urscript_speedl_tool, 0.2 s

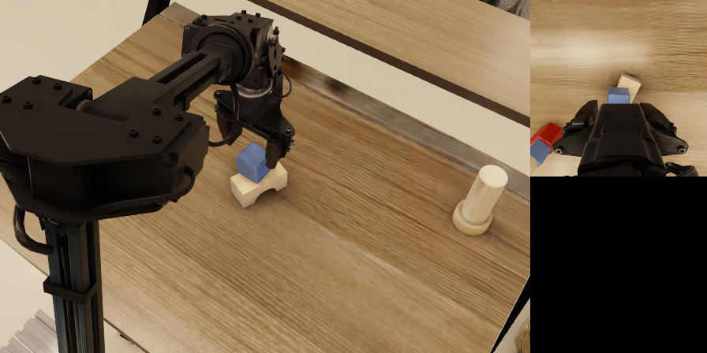R -13 516 417, 1 100 1, 82 0 -58, 50. Camera 599, 0 81 58, 100 0 0

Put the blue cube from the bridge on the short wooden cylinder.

speedl(in_tool([-0.003, 0.002, 0.072, -0.04, -0.01, 0.00]), a=5)
rq_move(1)
